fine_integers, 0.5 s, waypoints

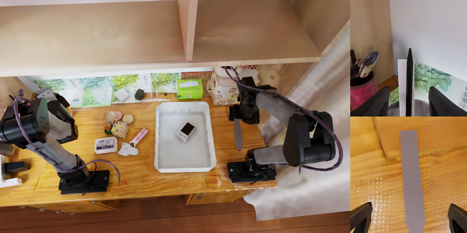R 215 -342 79, 12 -8 -99, -22 -97 5, 74. L 344 521 164, 77 64 -2, 64 -77 1, 39. Camera -202 -12 858, 50 -3 -86, -6 -100 0
21545,-34184,7928,30509,-3390,2038,7379,34429,52102,16373,-18351,-6778,-18097,3901

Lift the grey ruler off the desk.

22779,-34514,6294,30965,-2295,3017,7468,34371,52150,16032,-18480,-6724,-17842,3976
